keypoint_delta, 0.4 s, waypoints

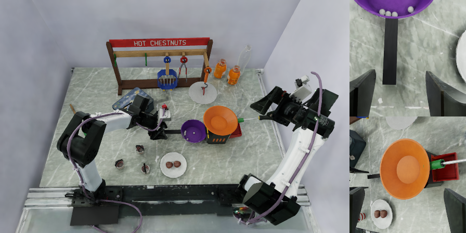R 348 645 430, -29 54 79, 85 52 -4, 88. L -16 887 456, 85 53 0, 5 -9 -99, 56. Camera 953, 3 85 52, 100 -3 0

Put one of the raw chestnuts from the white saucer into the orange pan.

R500500500496497500503502500 L505487509503498504505486513
